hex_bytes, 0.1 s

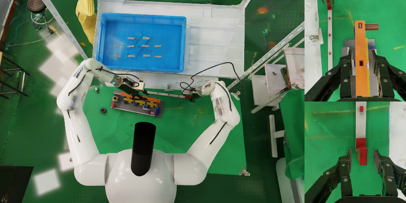R 293 1314 455, -15 97 19, 13 -17 98, 37. L -29 1106 380, 64 76 -11, -19 1 -98, 31. Camera 1347, 1 95 30, 100 -1 0

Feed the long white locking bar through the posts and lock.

7FB7FD826800800800996800800800800800800AB7
